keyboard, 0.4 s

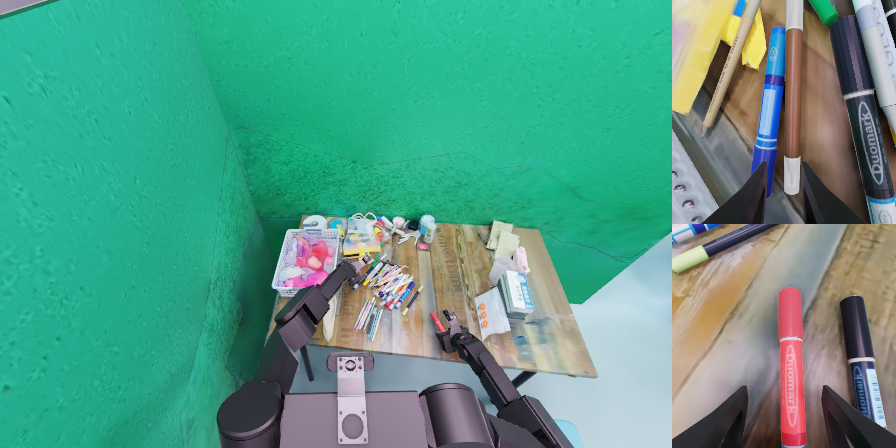R 374 1150 510, -22 72 66, 95 0 31, 51. L 29 1137 782, 12 83 55, 56 40 -73, 23. Camera 1171, -2 73 69, 100 3 0

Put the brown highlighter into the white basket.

R> a1 r26 w1 L> d1 f4 x1
